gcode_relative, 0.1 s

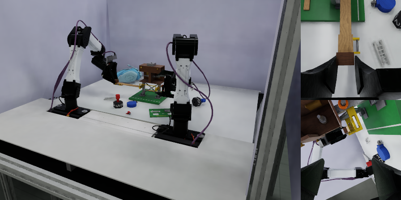R 276 -78 123, 54 77 -34, -41 -11 -91, 90. L 330 238 90, -1 -90 -44, -100 -1 4, 30. Camera -878 -591 513, 84 41 -36, 44 -90 0

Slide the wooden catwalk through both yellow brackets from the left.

T1 G91 G1 X0.0 Y0.0 Z0.0 A0.0 B0.0 C0.0 S90.3
T2 G91 G1 X0.4 Y-5.6 Z-0.3 A-0.1 B0.1 C0.1 S14.5
